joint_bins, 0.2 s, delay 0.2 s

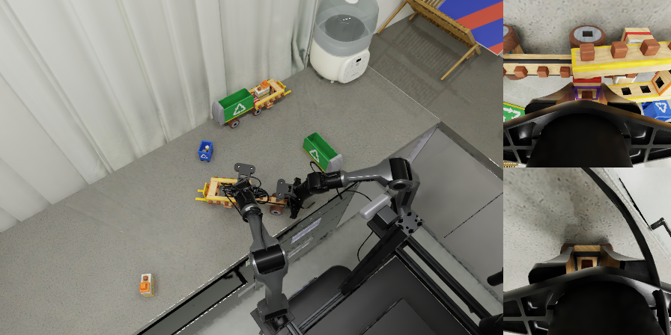R joints 52 104 -75 -9 45 13, 278 18 57, 26 27 -93, -71 70 0, 31. L joints -18 99 -77 -12 47 31, 395 139 100, 35 -35 -87, 70 72 0, 31. Camera -135 486 1302, 43 -30 -85, -58 -81 0

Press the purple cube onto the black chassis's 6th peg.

128 128 128 128 128 128 0 133 128 130 118 129 147 0
